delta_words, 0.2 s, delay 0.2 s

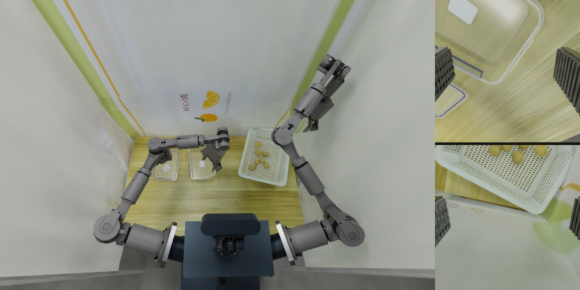R 396 899 581, -12 99 2, -25 -5 97, 81. L -30 1171 487, -20 98 -7, 65 8 -75, 72. Camera 1324, 1 89 46, 100 -1 0

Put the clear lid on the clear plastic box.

R left 48 up 15 near 13 tipaway 3 ccw 24 tipleft 5 L right 2 down 1 near 1 tipaway 0 open 2
